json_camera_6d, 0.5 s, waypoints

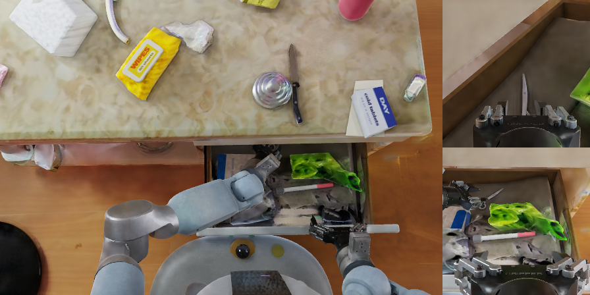R 303 184 1150, -2 -39 92, 100 -2 1, 104. L 171 -29 1346, 36 -49 80, 69 71 12, 46. Camera 1426, 0 -21 -98
{"right": {"position": [0.303, 0.184, 1.150], "rotation": [-0.020, -0.920, -0.392, 1.000, -0.024, 0.007], "gripper": 0.104}, "left": {"position": [0.171, -0.029, 1.346], "rotation": [0.626, -0.507, -0.593, 0.692, 0.711, 0.122], "gripper": 0.046}}

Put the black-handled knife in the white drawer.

{"right": {"position": [0.302, 0.184, 1.150], "rotation": [-0.019, -0.919, -0.394, 1.000, -0.024, 0.007], "gripper": 0.104}, "left": {"position": [0.174, -0.018, 1.317], "rotation": [0.615, -0.507, -0.604, 0.693, 0.713, 0.107], "gripper": 0.046}}
